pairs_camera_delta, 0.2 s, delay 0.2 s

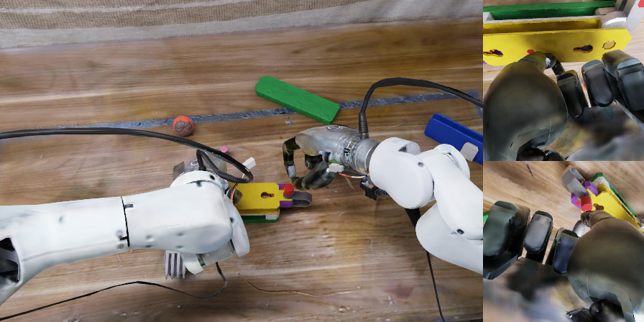R 85 30 924, -39 56 73, 12 82 -57, 0, tips -3 -155 237, -5 -159 236, 5 -144 145, 30 -140 147, 46 -147 132. L -23 47 970, 21 41 89, -61 -66 44, 0, tips -37 162 223, -40 169 226, -22 150 141, 1 149 140, 15 160 128. Camera 881, 0 -57 -82

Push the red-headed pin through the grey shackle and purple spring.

R: position x=-4 y=+10 z=+7 rotation rx=+0.3 ry=+1.8 rz=-1.9 little little_x=+0 little_y=+0 little_z=+0 | L: position x=+0 y=+2 z=+0 rotation rx=-0.3 ry=+0.0 rz=+0.1 thumb thumb_x=+0 thumb_y=+0 thumb_z=+0 index index_x=+0 index_y=+0 index_z=+0
